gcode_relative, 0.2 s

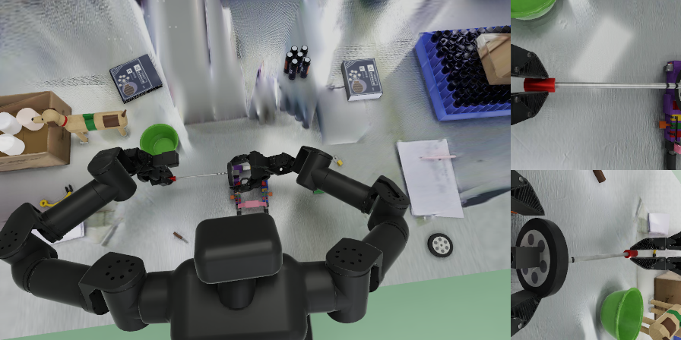R 381 47 78, -2 85 -53, 100 2 0, 88. L 370 266 105, 2 -24 -97, -100 -8 0, 18. Camera 43 -41 1224, 30 -1 -96, -4 -100 -1

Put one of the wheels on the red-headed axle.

T1 G91 G1 X0.0 Y0.0 Z0.0 A0.0 B0.0 C0.0 S46.2
T2 G91 G1 X0.7 Y-5.1 Z0.2 A0.2 B0.3 C-0.1 S0.0
